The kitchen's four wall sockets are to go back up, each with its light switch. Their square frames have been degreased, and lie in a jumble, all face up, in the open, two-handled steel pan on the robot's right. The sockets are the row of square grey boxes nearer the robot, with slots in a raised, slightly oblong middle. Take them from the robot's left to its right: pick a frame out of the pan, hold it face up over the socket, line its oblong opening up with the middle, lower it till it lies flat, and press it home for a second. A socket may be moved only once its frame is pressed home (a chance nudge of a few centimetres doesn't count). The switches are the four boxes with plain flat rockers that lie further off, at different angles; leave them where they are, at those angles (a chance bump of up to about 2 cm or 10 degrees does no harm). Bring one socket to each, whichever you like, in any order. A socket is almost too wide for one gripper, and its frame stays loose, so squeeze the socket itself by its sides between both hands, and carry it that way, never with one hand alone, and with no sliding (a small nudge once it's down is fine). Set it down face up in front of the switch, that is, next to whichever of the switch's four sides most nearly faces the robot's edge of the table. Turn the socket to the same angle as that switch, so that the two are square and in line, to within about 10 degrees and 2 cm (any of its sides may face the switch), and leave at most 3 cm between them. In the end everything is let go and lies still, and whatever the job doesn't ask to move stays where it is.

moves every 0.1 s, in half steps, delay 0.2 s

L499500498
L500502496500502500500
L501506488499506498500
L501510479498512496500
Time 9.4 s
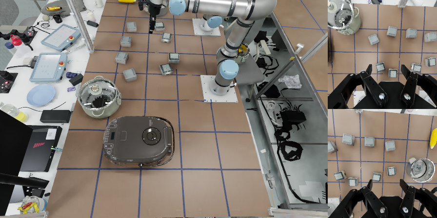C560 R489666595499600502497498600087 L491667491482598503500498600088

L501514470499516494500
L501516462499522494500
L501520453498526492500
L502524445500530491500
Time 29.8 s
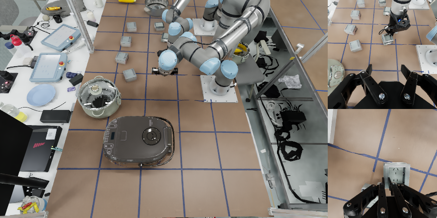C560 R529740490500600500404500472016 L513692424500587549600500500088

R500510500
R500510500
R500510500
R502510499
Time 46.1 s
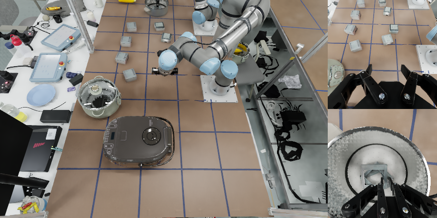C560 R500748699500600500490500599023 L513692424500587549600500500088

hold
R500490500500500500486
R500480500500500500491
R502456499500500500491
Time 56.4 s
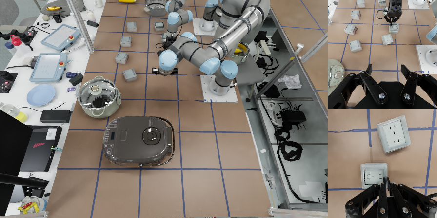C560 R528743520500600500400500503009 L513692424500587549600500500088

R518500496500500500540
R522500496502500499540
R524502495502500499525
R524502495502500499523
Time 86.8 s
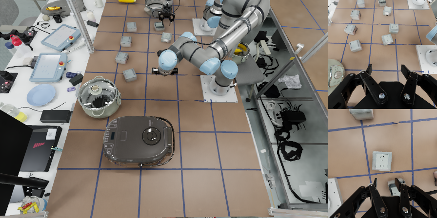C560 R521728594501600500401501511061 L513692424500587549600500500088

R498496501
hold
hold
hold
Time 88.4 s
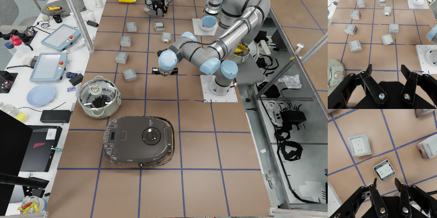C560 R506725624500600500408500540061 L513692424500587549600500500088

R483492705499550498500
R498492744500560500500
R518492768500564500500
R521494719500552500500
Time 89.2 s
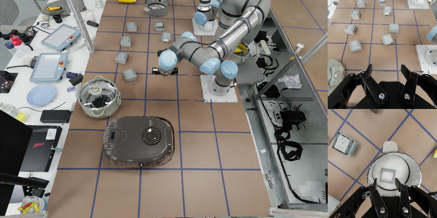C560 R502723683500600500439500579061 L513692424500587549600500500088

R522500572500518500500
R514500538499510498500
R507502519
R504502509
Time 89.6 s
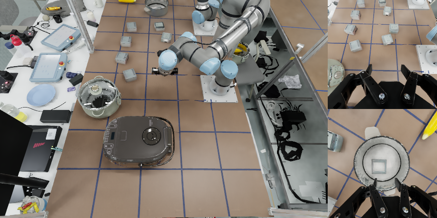C560 R506722699500600500450500587061 L513692424500587549600500500088

R502502504
hold
hold
hold
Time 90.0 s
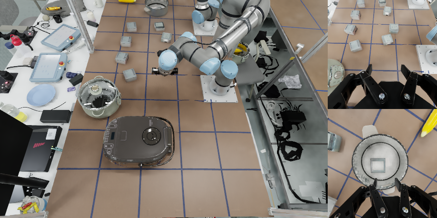C560 R506722700500600500451500587061 L513692424500587549600500500088

hold
R493530499
R480596496
R471660490
R472678485
R480642486
R488596488
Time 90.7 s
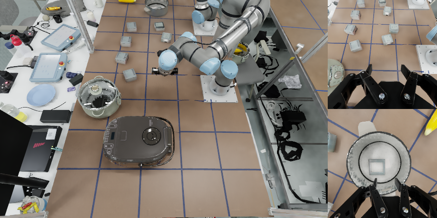C560 R505731701500600500452500587061 L513692424500587549600500500088

R494552492
R497526495
R500512496
R500506496
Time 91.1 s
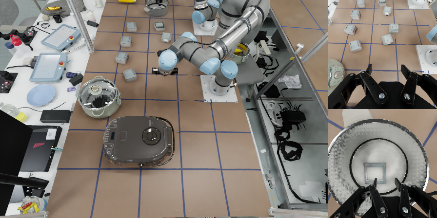C560 R503745699500600500452500587061 L513692424500587549600500500088

R501504497
hold
hold
hold
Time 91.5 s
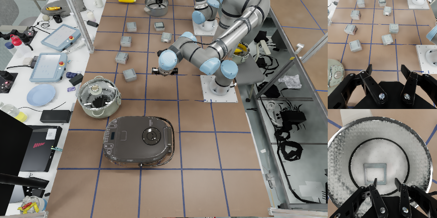C560 R503746699500600500451500587061 L513692424500587549600500500088

hold
R500502500501500502462
R500506500501500502462
R498510501501500502462
R498512501
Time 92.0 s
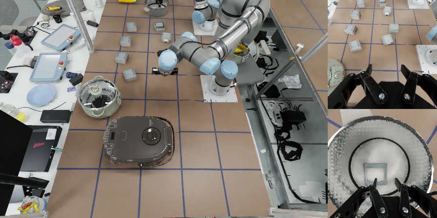C560 R503747699500600500451500587061 L513692424500587549600500500088

R500512500500500500472
R500512500500500500488
R500510500
R500510500
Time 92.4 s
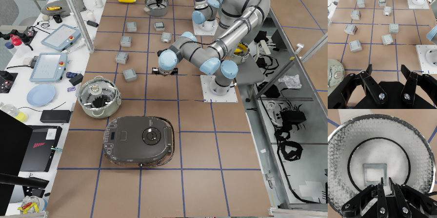C560 R503748699500600500451500587022 L513692424500587549600500500088

R500510500
R500510500
R500510500
R500508500
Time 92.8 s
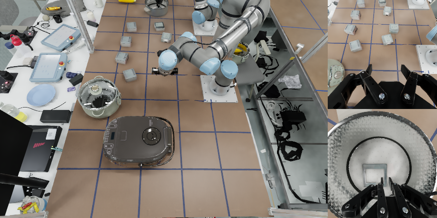C560 R503749699500600500451500587023 L513692424500587549600500500088

R500508500
R500508500
R500508500
R500510500
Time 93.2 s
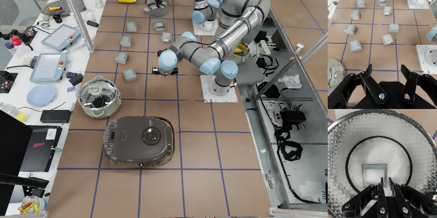C560 R503750699500600500451500587023 L513692424500587549600500500088

R500510500
R500510500
R500506500
R500504500
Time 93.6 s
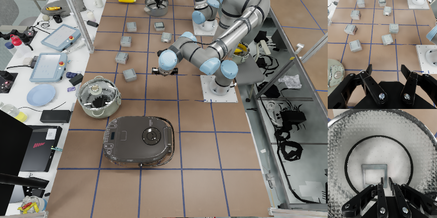C560 R503751699500600500451500587023 L513692424500587549600500500088

hold
hold
hold
R498500501500500500477
R498500501500500500477
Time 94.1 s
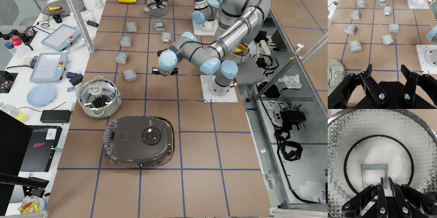C560 R503752699500600500451500587023 L513692424500587549600500500088

R498500501500500500477
hold
R499488503500500500486
R501478502500500500491
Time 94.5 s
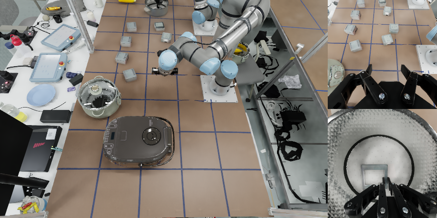C560 R503752699500600500451500587011 L513692424500587549600500500088

R500454500500500500491
R500432500500500500491
R500406496500494500491
R500386491500486500491
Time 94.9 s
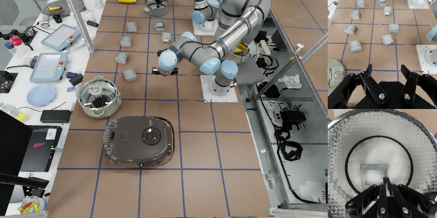C560 R503750699500600500451500587009 L513692424500587549600500500088

R498372483500478500491
R497366472500474500491
R497366457500472500491
R497370444500470500491
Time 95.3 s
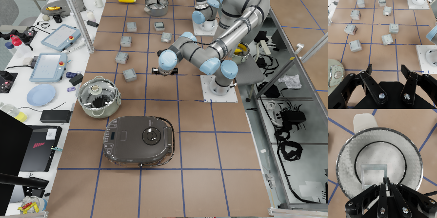C560 R502738698500600500448500585009 L513692424500587549600500500088

R495378427500470500491
R495388413500470500491
R496418428501478502491
R498444450501484502491
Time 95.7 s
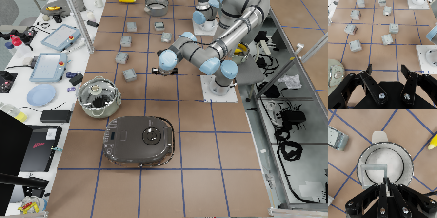C560 R502722692500600500438501578009 L513692424500587549600500500088

R499468471501492502491
R499482485
R499490494
R500494496
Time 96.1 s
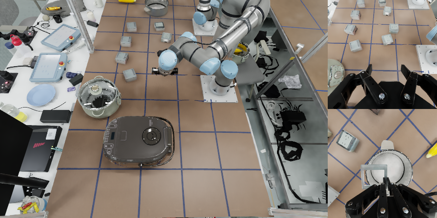C560 R501715685500600500432500573009 L513692424500587549600500500088

R499496498
hold
hold
hold
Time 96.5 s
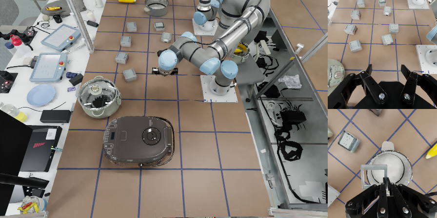C560 R501714684500600500432500573009 L513692424500587549600500500088

hold
R491512473499486498491
R469538401499456498491
R448572300499412498491
R455570313499418498491
R459594239500388500491
R476574298500414500491
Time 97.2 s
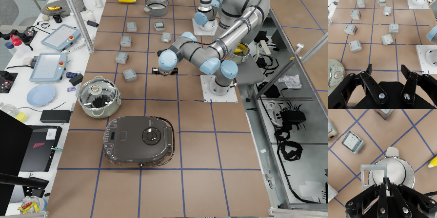C560 R498717674500600500421500561009 L513692424500587549600500500088

R491588246500392500491
R500568306500418500491
R514572284500408500491
R522562313500420500491
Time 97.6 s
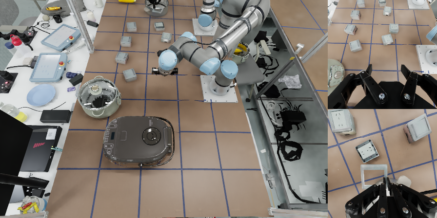C560 R494726646500600500403500524009 L513692424500587549600500500088

R521548361500440500491
R518532409502460499491
R513520449502478499491
R508512476501490497491
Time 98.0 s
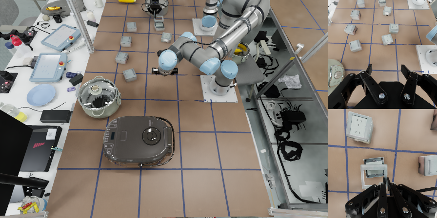C560 R495733624499600499400499491009 L513692424500587549600500500088

R505508488
R505506496
R504504498
hold
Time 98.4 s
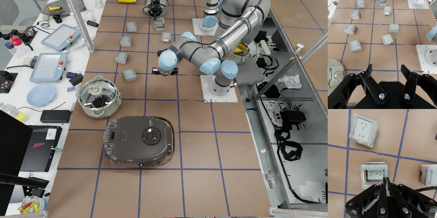C560 R496735619500600500401500485009 L513692424500587549600500500088

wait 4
R497506504
R497510504
R496516502
R498518501
R500520500
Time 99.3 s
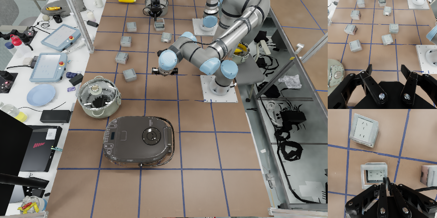C560 R496736619501600500401501484009 L513692424500587549600500500088

R500518500
R500518500
R500516500
R500516500
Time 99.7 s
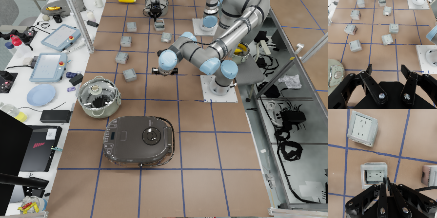C560 R496738619501600500401501484009 L513692424500587549600500500088

R502514499
R502512499
R502510499
R502510499
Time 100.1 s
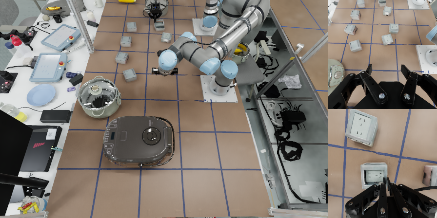C560 R496740620501600500401501485009 L513692424500587549600500500088

R500510500
R500510500
R500510500
R500508500
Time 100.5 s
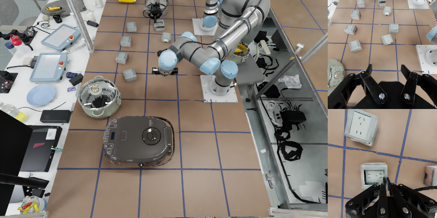C560 R496741620501600500401501485009 L513692424500587549600500500088

R502508499
R502508499
R502510499
R500510500
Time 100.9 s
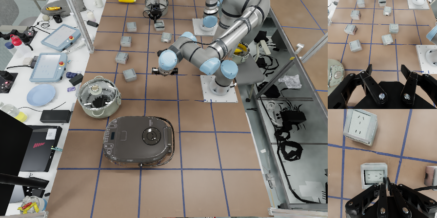C560 R496742620501600500401501485009 L513692424500587549600500500088

R500508500
R500506500
R500504500
hold
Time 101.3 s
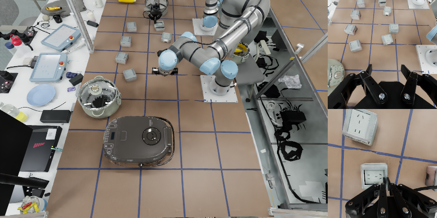C560 R496742620501600500401501485009 L513692424500587549600500500088

hold
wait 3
R502500499501500502540
R504500498501500502540
R510498497501500502540
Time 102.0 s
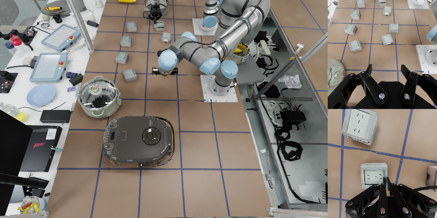C560 R496743620501600500401501485009 L513692424500587549600500500088

R519498497501500502540
R517496498501500502540
R521498498500500500540
R521498498500500500525
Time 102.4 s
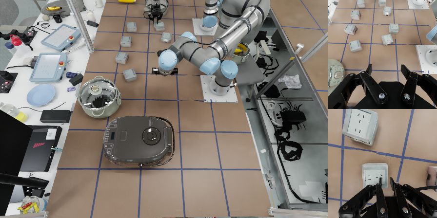C560 R497743619500600500401500485039 L513692424500587549600500500088

R521500498500500500523
R521500498500500500519
R520500499500500500508
R520500499
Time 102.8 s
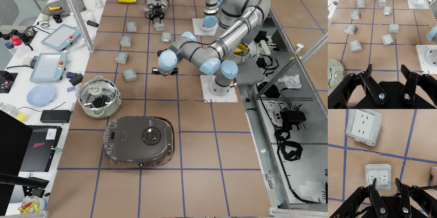C560 R500743619500600500401500485068 L513692424500587549600500500088

R518498500
R515500499
R513500500
R511502499
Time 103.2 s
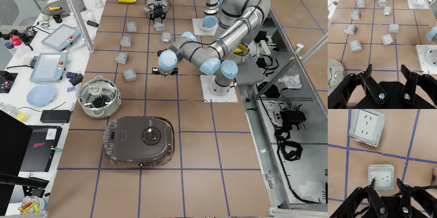C560 R502744619500600500401500485072 L513692424500587549600500500088

R509502500
R509504500
R507502501
R506502499
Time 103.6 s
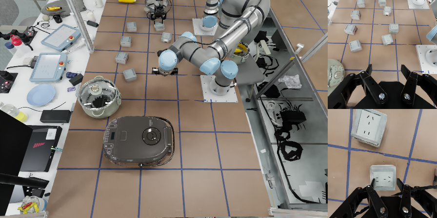C560 R504744619500600500401500485072 L513692424500587549600500500088

R506502499
R506502499
R506502499
R506502499
